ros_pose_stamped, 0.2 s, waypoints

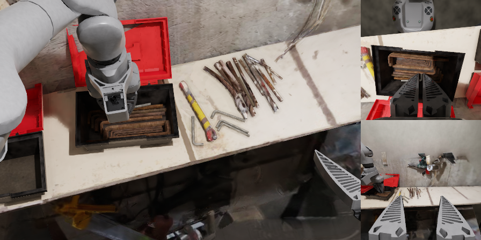R 342 -259 220, 94 1 -34, 1 -100 1, 119. L 606 117 28, 11 -1 -99, -1 100 -1, 9. Camera 64 83 874, 51 -9 -86, -18 -98 0
right_pose: {position: {x: 0.3425, y: -0.2591, z: 0.2200}, orientation: {x: 0.819, y: 0.010, z: 0.574, w: 0.001}}
right_gripper: {position: 0.1187}
left_pose: {position: {x: 0.6062, y: 0.1168, z: 0.0283}, orientation: {x: -0.006, y: 0.998, z: -0.004, w: 0.054}}
left_gripper: {position: 0.0095}

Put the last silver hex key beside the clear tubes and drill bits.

left_pose: {position: {x: 0.6061, y: 0.1167, z: 0.0282}, orientation: {x: -0.006, y: 0.999, z: -0.004, w: 0.054}}
left_gripper: {position: 0.0110}
